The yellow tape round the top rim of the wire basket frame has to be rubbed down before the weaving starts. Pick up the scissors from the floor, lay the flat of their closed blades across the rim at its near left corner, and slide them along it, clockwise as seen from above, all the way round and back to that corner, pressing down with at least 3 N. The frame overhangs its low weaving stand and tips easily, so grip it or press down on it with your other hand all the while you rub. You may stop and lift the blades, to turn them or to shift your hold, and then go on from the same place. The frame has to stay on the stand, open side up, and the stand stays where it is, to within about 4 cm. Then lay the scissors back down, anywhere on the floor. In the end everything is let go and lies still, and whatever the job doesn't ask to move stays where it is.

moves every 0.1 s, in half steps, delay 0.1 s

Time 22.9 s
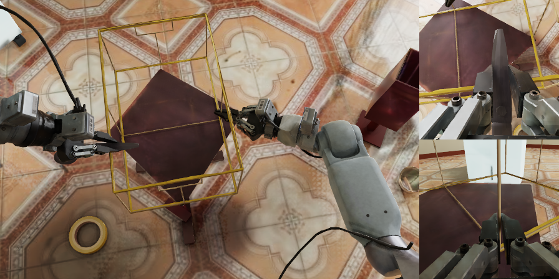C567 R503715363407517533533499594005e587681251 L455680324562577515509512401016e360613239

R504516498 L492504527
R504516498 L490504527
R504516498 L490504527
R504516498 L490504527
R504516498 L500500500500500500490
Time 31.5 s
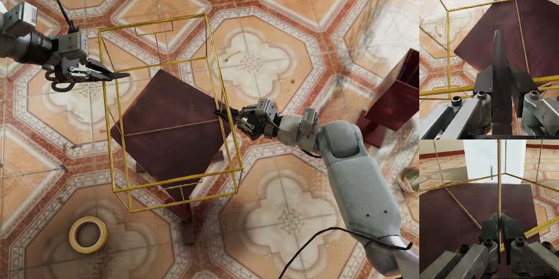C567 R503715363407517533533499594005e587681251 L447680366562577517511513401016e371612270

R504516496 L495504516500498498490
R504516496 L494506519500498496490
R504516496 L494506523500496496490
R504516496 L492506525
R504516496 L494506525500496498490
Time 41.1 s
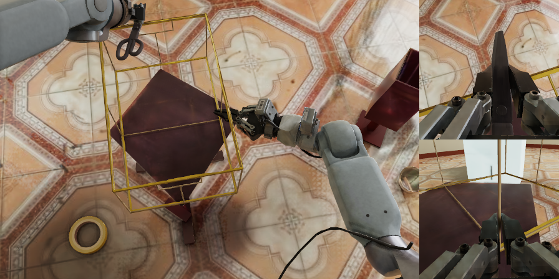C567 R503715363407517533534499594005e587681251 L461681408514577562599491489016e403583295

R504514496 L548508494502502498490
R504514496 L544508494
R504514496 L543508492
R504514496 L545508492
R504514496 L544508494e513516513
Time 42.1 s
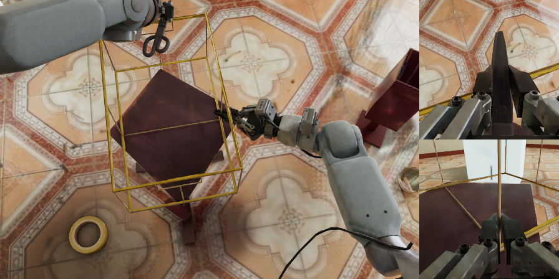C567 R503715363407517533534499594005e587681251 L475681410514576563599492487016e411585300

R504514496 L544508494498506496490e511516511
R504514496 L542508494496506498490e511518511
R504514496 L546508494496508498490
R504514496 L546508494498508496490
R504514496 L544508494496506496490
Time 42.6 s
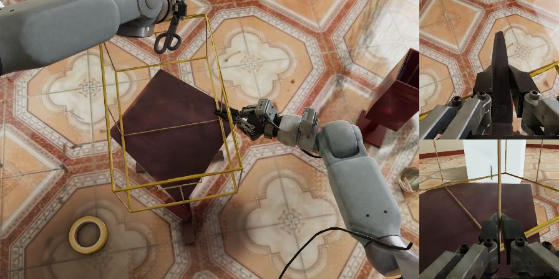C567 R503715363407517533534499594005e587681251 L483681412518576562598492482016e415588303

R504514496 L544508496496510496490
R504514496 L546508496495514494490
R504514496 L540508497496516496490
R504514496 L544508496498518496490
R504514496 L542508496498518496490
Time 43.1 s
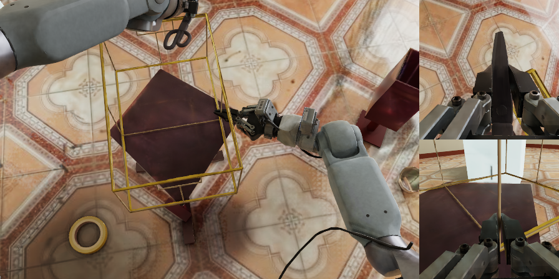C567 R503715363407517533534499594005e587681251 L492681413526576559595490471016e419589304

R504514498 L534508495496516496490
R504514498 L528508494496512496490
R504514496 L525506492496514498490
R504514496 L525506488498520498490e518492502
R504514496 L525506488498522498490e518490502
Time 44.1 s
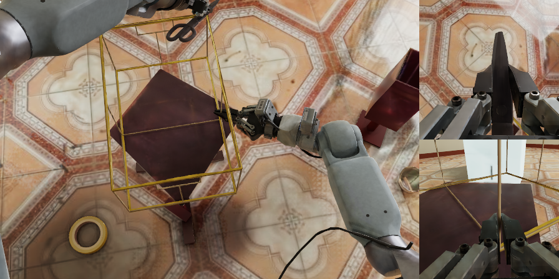C567 R503715363407517533533499594005e587681251 L500681413542577549583489445016e424589306

R504514496 L509506489e508494501
R504514496 L507506489
R504514498 L507506489
R504514498 L507506489
R504514496 L507506489
R504514496 L507506489
R504514498 L507506489
R504514498 L507506489
R504514496 L507506489
R504514496 L507506489
R504514498 L507506489
R504514498 L512506481498516498490
R504514496 L518506472502530496490
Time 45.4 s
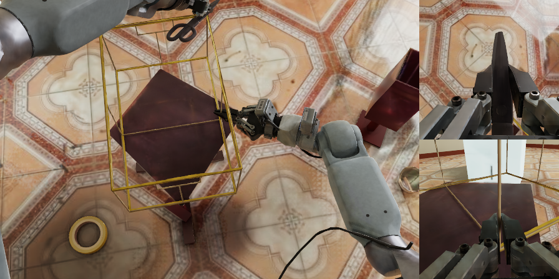C567 R503715363407517533533499594005e587681251 L501681413545576547580490441016e425589306

R504514498 L517508470502532496490
R504516498 L515510469502532496490
R504516496 L515510461502528496490
R504516496 L510510457502522496490
R504516498 L508510453500522498490
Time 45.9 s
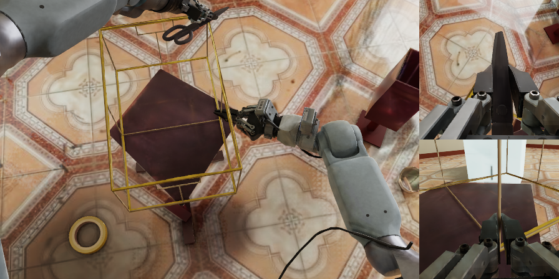C567 R503715363407517533533499594005e586681251 L503680407558572538562491422016e423589306

R504516498 L510510451498522500490
R504516496 L508512453498520502490
R504516496 L508510455498518502490
R504516498 L508510453496516502490
R504516498 L508510453496516502490
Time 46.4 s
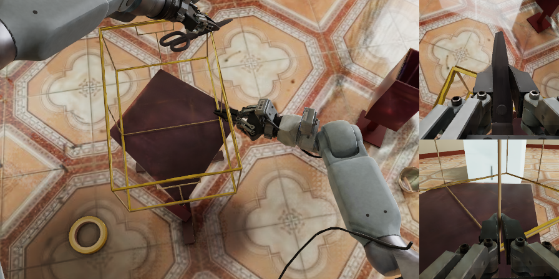C567 R503715363407517533533499594005e586681251 L505680398563572529549492413016e421587305

R504516496 L508510453498516500490
R504516496 L508510455498514500490
R504516498 L508510453496514500490
R504516498 L508510453496514500490
R504516496 L506510453496514500490
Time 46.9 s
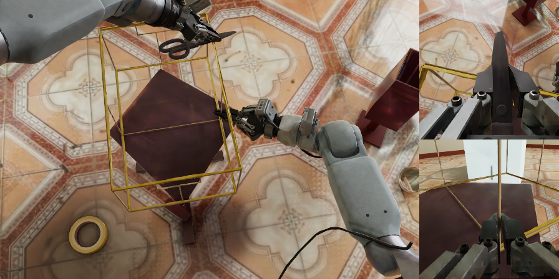C567 R503715363407517533533499594005e586681251 L506680391566572522538493408016e419586304

R504516496 L506510453496516502490
R504516498 L508510453496514502490
R504516498 L508510455496510500490
R504516496 L508510453496508500490
R504516496 L506510453496508500490
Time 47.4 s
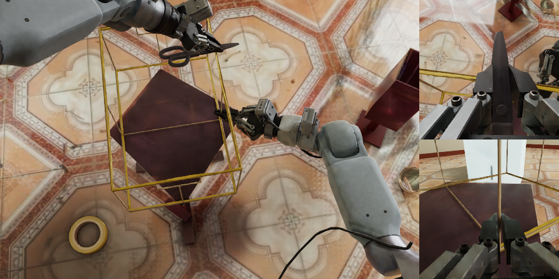C567 R503715363407517533533499594005e586681251 L507680384567572516531493405016e418584303

R504516498 L508510453496510500490
R504516498 L506510453496510502490
R504516496 L506510451496508502490
R504516496 L506510451496508500490
R504516498 L506510453496510500490
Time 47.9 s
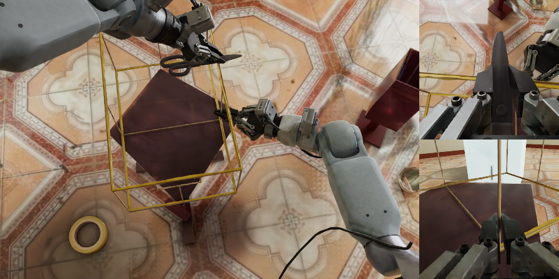C567 R503715363407517533533499594005e586681251 L508680376568572512525493403016e416582301

R500500500500500500495 L500500500500500500490
L500500500500500500490
hold
L502500496
L502500496
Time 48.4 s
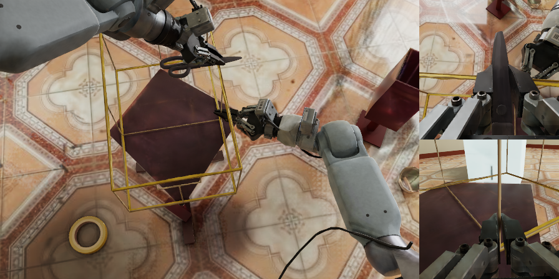C567 R503715363407517533533498594005e586681251 L508680376568572512524494403016e416582301

L502502496
L500500496
L502500496
L502500496
L502500496
R502506498 L502500496
R502510498498500498495 L500500496
R504514498 L500500496
R504518496496500496495 L502500496
R504516496 L502500496
R504516496 L500500496
R504516496 L500500496
R504516496 L502500496
R504516496 L502500496
R504516496 L500500496
R504516496 L500500496
R504516496 L502500496
R504516496 L502500496
R504516496 L500500496
R504516496 L500500496
R504516496 L502500496
R504516496 L502500496
R504516496 L501502492
R504516496 L503504486498502500490
R504516496 L502504480
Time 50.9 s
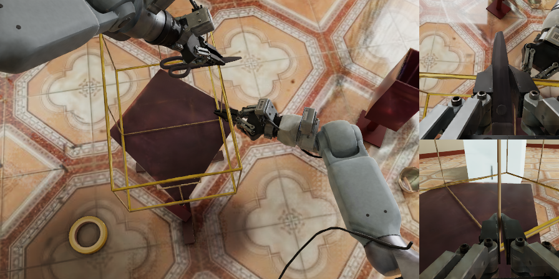C567 R503715363407517533533499594005e586681251 L508680376568572512524494403016e415582301

R504516496 L504506476496504500490
R504516496 L504508474494504501490
R504516496 L504508472494504501490
R504516496 L503508468496506500490
R504516496 L505508465496506500490
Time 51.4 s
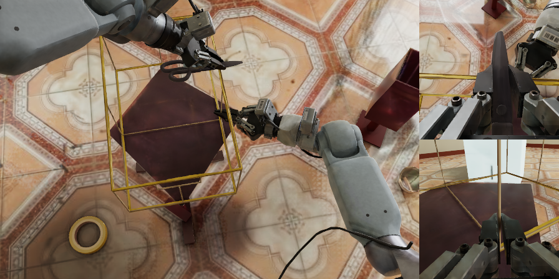C567 R503715363407517533533499594005e586681251 L509680373568572510522493403016e415581300

R504516496 L505508465496506502490
R504516496 L503508468496506502490
R504516496 L503508468
R504516496 L503508468
R504516496 L503508468
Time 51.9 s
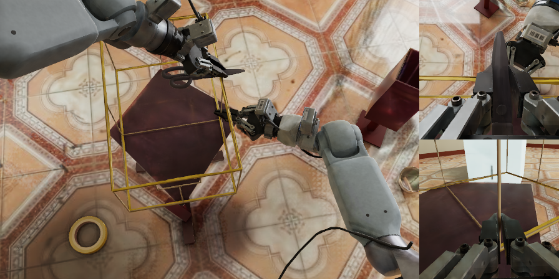C567 R503715363407517533533499594005e586681251 L510680367569572507519492402016e413580299

R504516498 L503508466
R504516498 L503508466
R504516496 L503508466
R504516496 L503508468
R504516498 L505508467
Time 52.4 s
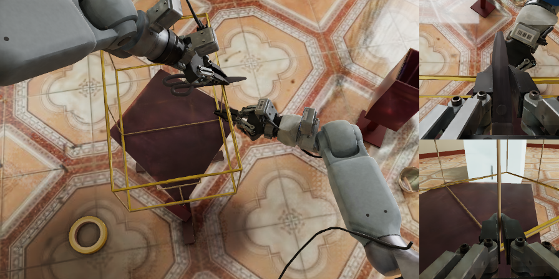C567 R503715363407517533533499594005e587681251 L510680362569572507519492402016e411578297

R504516498 L505508465
R504516496 L503508466
R504516496 L503508466
R504516498 L503508468
R504516498 L503508466
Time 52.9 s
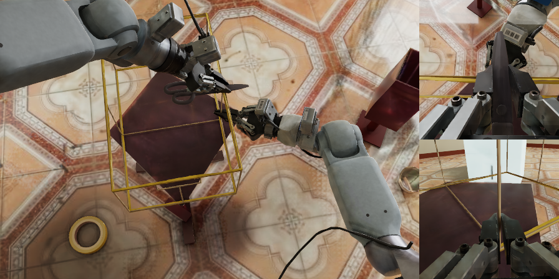C567 R503715363407517533533499594005e587681251 L511680358569572508519492402016e410577296

R504516498 L503508466498504500490
R504516496 L503508466498506500490
R504516496 L503508466496506502490
R504516498 L503508466496506502490
R504516498 L503508466498506502490e492504497
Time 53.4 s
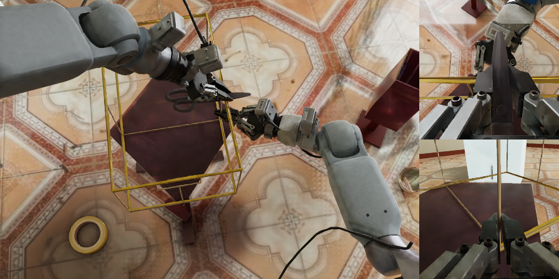C567 R503715363407517533533499594005e587681251 L512680352569572505516492402016e408576295

R504516496 L503508466498506502490
R504516496 L505508465496506500490
R504516498 L505508465496506500490
R504516498 L505508465496506500490
R504516498 L503508466496506502490
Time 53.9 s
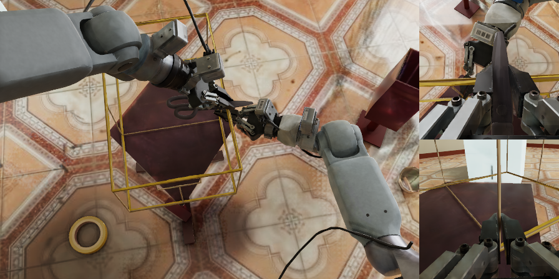C567 R503715363407517533533499594005e587681251 L513680348569572503513492401016e407576294

R504516498 L503508466498506502490
R504516498 L503508464498508502490
R504516496 L503506464496508502490
R504516498 L503506466496506502490
R504516498 L503508466498506500490
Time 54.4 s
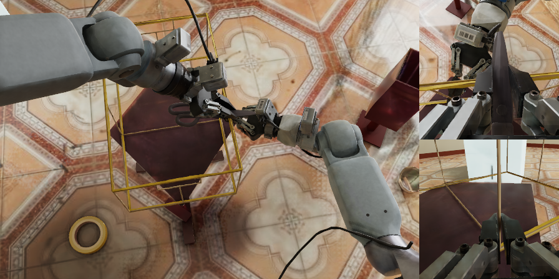C567 R503715363407517533533499594005e587681251 L514680342569573500508492401016e407575293

R504516498 L503508464498506500490
R504516498 L503506464496506502490
R504516498 L503506464496510502490
R504516498 L503506464496512502490
R504516498 L503506466498510502490
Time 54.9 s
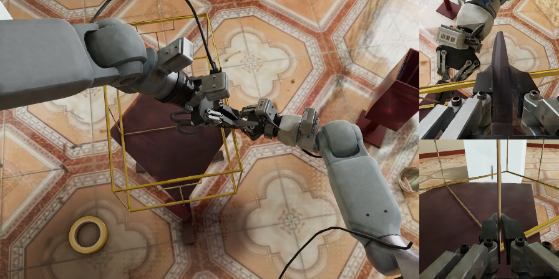C567 R503715363407517533533499594005e587681251 L515680336569572495502492400016e407575293

R504516498 L503506470498508500490
R504516498 L504506472498508500490
R504516498 L504506474496508502490
R504516498 L504506472496508502490
R504516498 L504506474498508500490
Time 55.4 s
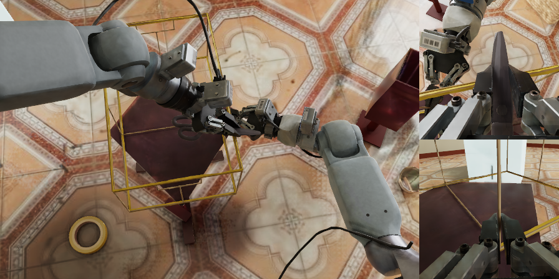C567 R503715363407517533533499594005e587681251 L516681332568573491496492400016e407574293

R504516498 L502506478498506500490
R504516498 L500506482
R504516498 L499506486
R504516498 L499506486
R504516498 L499506486
R504516498 L499506486
R504516498 L499506488
R504516498 L499506488
R504516498 L499506488
R504516498 L499506488
R504516498 L499506488
R504516498 L499506488
R504516498 L499506488
R504516498 L499506488
R504516498 L501506484498504502490
R504516498 L502506478496506502490
R504516498 L504506472496510502490
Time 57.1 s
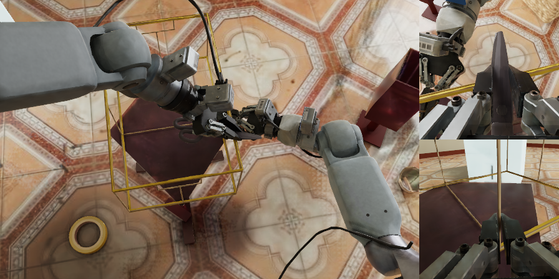C567 R503715363407517533533499594005e587681251 L517681330568572489494492401016e408574293

R504516498 L504506472498510502490
R504516498 L504506472498508500490
R504516498 L503506470496508500490
R504516498 L505506465496512502490
R504516498 L505506465498514502490
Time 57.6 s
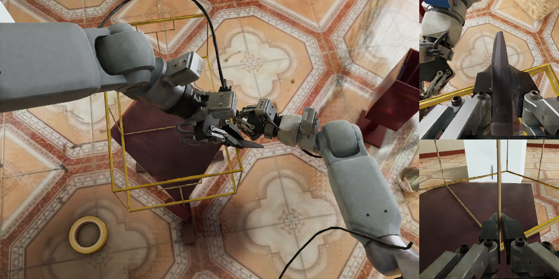C567 R503715363407517533533499594005e587681251 L518681325567573484486491401016e409574294

R504516498 L505506465498516500490
R504516498 L505506463496516500490
R504516498 L507506465496518502490
R504516498 L500500500500500500490
R504516498 L500500500500500500490
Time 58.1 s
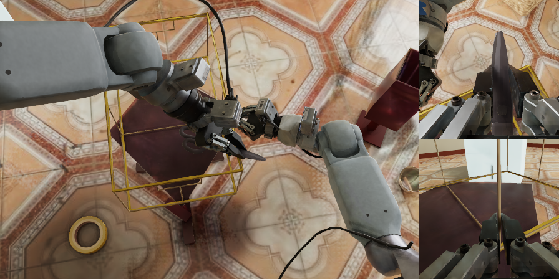C567 R503715363407517533533499594005e587681251 L519681320565573477477490403016e411574295

R504516498 L494500499
R504516498 L500500496
R504516498
R504516498
R504516498
R504516498
R504516498
R504516498
R504516498 L501502490500504500490
R504516498 L503506484500508500490
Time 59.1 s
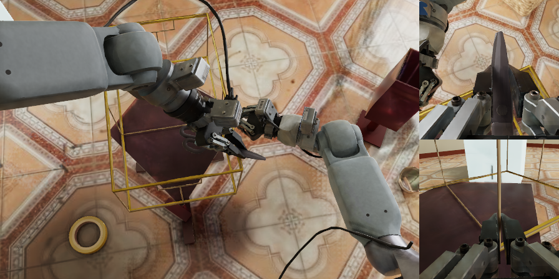C567 R503715363407518533533499594005e587681251 L519681321565573477477491403016e411574295

R504516498 L504506478498510502490
R504516498 L506506475496510502490
R504516498 L506504473498512500490
R504516498 L506504471498512500490
R504516498 L502504472498516502490
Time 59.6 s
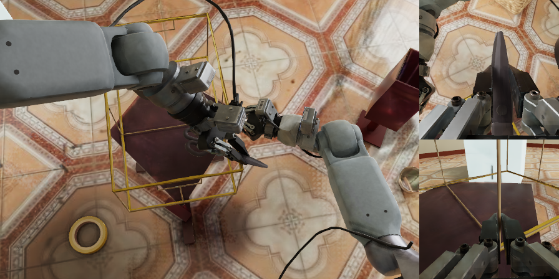C567 R503715363407518533533499594005e587681251 L520681317563573472469490405016e414574296

R504516498 L500504472498522502490
R504516498 L498504476498526500490
R504516498 L498504480498528500490
R504516498 L497504484498528500490
R504516498 L497504484500526500490
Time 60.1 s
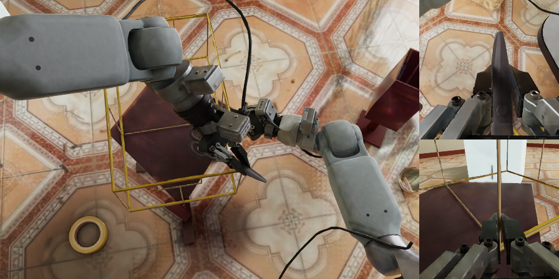C567 R503715363407518533533499594005e587681251 L519681311554573457448489416016e420575299

R504516498 L493504487500526500490
R504516498 L487504487500528500490
R504516498 L485506489500530500490
R504516498 L485506491500528500490
R504516498 L481504494502522500490
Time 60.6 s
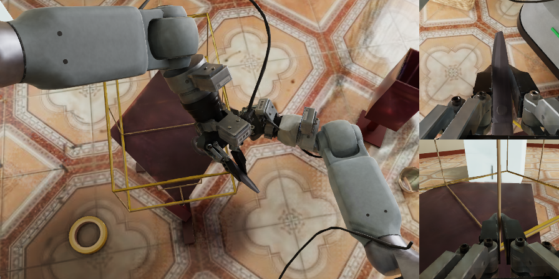C567 R503715363407518533533499594005e587681251 L517681308542572446428490431016e426577302

R504516498 L478504496502518500490
R504516498 L476504496500516502490
R504516498 L478504498500514502490
R504516498 L476504498502514500490
R504516498 L474504498502514500490
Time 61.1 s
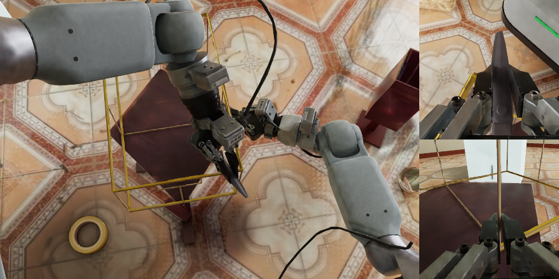C567 R503715363407518533533499594005e587681251 L512681307535573441420491441016e428578303

R504516498 L474504498500514500490
R504516498 L476504498500516500490
R504516498 L476504498502512500490
R504516498 L476506498502508500490
R504516498 L474506498500506500490
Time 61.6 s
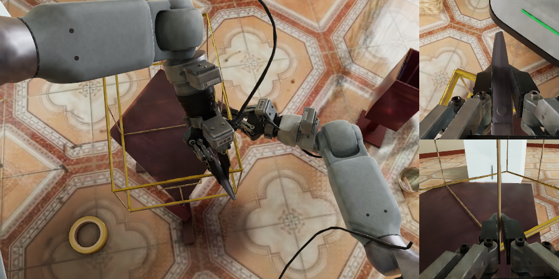C567 R503715363407518533533499594005e587681251 L507681306530573438414493450016e427579303

R504516498 L472504496500506502490
R504516498 L472506496500506502490
R504516498 L472506496500506502490
R504516498 L470506497500506502490e495490494
R504516498 L470504497502506502490e497490494
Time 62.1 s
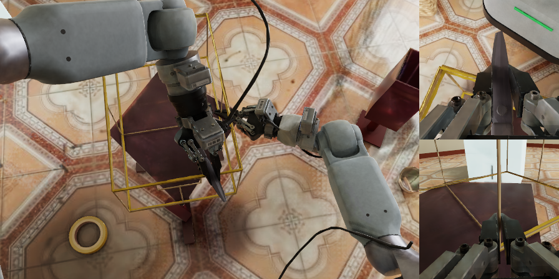C567 R503715363407518533533499594005e587681251 L503681305528572437412494454016e425579303

R504516498 L470504497500506504490
R504516498 L470506497500506502490
R504516498 L474506496
R504516496 L474506498500504502490
R504516498 L476504498500506504490
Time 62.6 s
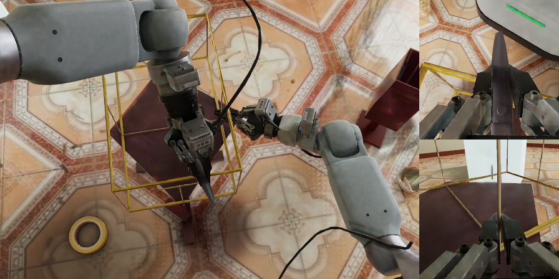C567 R503715363407517533533499594005e586681251 L498681305526572436410494457016e424578302

R504516498 L476504498500506504490
R504516498 L476504498
R504516498 L478504500
R504516498 L482506500
R504516498 L488506499
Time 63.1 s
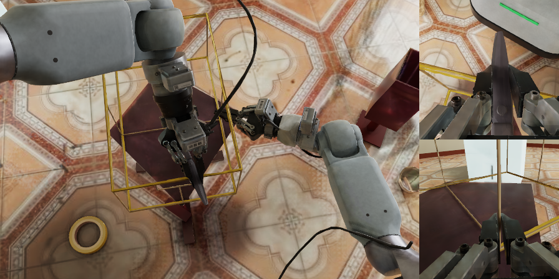C567 R503715363407517533533499594005e586681251 L495681304524573435409493459016e422577301

R504516496 L490504501
R504516498 L490504501
R504516498 L490504501
R504516498 L490504501
R504516498 L490504501
R504516496 L490504501
R504516496 L490504501
R504516498 L490504501
R504516498 L490504501
R504516498 L490504501
R504516498 L490504501
R504516498 L486504499
R504516496 L482504500502504502490
R504516496 L478504498
R504516498 L476504498
R504516498 L476504498
R504516498 L478504498
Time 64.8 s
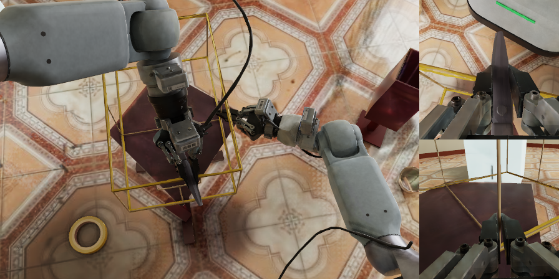C567 R503715363407517533533499594005e586681251 L492681304523573436409493460016e420577300

R504516498 L476504498
R504516496 L472504498
R504516496 L470504497
R504516498 L470504497
R504516498 L472504496
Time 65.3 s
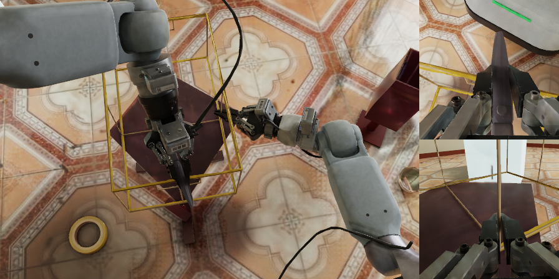C567 R503715363407517533533499594005e586681251 L488681303523573436409493460016e418577299

R504516498 L472504496
R504516498 L472504496
R504516498 L470504497
R504516496 L469504495
R504516498 L471504494502502504490
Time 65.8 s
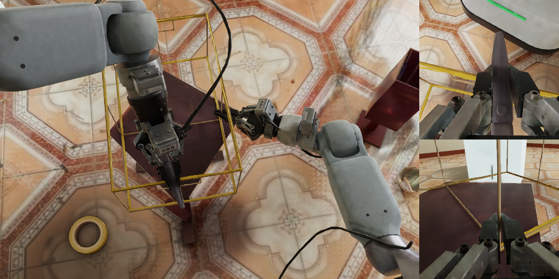C567 R503715363407517533533499594005e586681251 L483681302523573436409493460016e414576297

R504516498 L472504496504500504490
R504516498 L472504496
R504516498 L472504496502496504490
R504516496 L474504496
R504516496 L474504496502496504490
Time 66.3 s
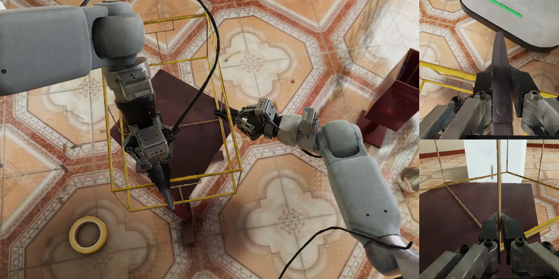C567 R503715363407518533533499594005e586681251 L479681301524575438410493458016e409575294

R504516498 L474504496
R504516498 L472504496502496502490
R504516498 L474504496502496502490
R504516498 L472504496502496504490
R504516498 L474504496502496504490
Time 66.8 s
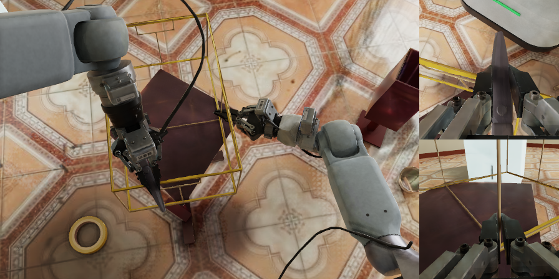C567 R503715363407518533533499594005e586681251 L475681301526575440411494454016e405574291

R504516496 L474504496
R504516496 L472504496500496502490
R504516498 L472504496500496502490
R504516498 L474504496500494502490
R504516498 L474504496
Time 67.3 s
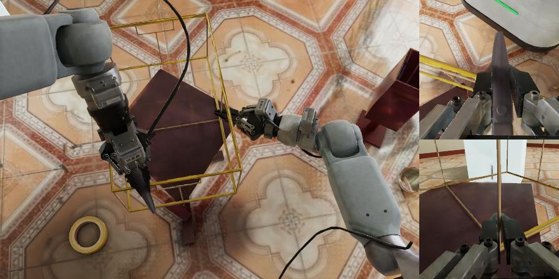C567 R503715363407518533533499594005e586681251 L470681300528576441413493450016e401573288

R504516498 L472504496500496504490
R504516496 L500500500500500500490
R504516498 L500500500
R504516498
R504516498
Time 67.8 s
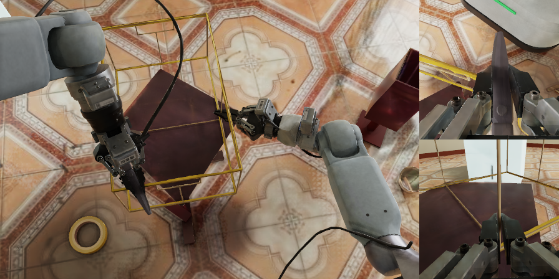C567 R503715363407518533533499594005e586681251 L468681299528576441414493449016e399573287

R504516498
R504516498
R504516496
R504516496
R504516498
R504516498
R504516498 L496502500500498502490
R504516498 L494504501
R504516496 L488502501
R504516496 L482502502502496502490
R504516498 L478504500
R504516498 L478504500500496504490
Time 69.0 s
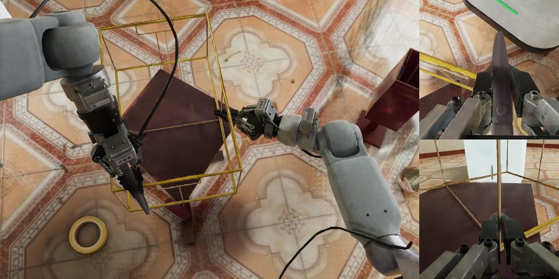C567 R503715363407518533533499594005e586681251 L466681299530576442415493447016e397573285

R504516498 L478504500500496504490
R504516498 L476504498500496502490
R504516498 L476504498500496502490
R504516496 L478504498500496502490e493490487
R504516496 L478504496500496504490e493490487
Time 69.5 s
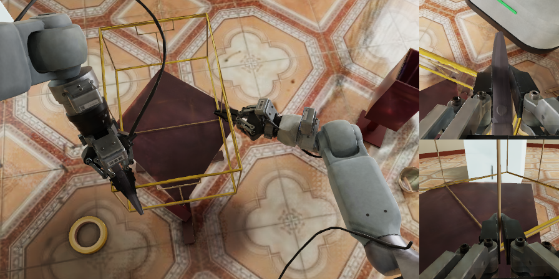C567 R503715363407518533533499594005e586681251 L463681299533576444418494444016e393574283

R504516498 L476504496500496504490
R504516498 L476504496500494502490
R504516498 L478504498
R504516498 L478504498500496502490
R504516498 L478504498500496504490
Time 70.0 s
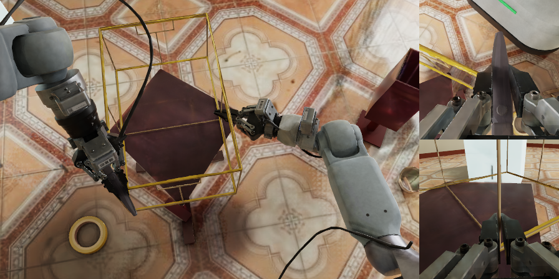C567 R503715363407518533533499594005e586681251 L460681298535576445420493441016e391573280

R504516496 L476504496500496504490e493492487
R504516498 L476504496
R504516498 L476504498
R504516498 L476504498
R504516498 L482504500
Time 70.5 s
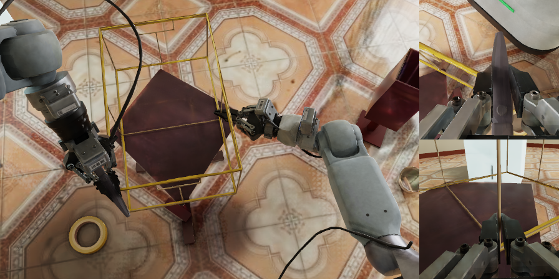C567 R503715363407518533533499594005e586681251 L456681297535576446421493439016e389572277

R504516498 L488504499
R504516498 L490504501
R504516498 L490504501
R504516496 L490504501
R504516496 L490504501
R504516498 L490504501
R504516498 L490502501
R504516498 L490502501
R504516498 L492504501
R504516498 L492504501
R504516496 L492504501
R504516498 L492502501
R504516498 L492502501
R504516498 L494480501
R504516498 L496456502
R504516498 L483442517502482496490
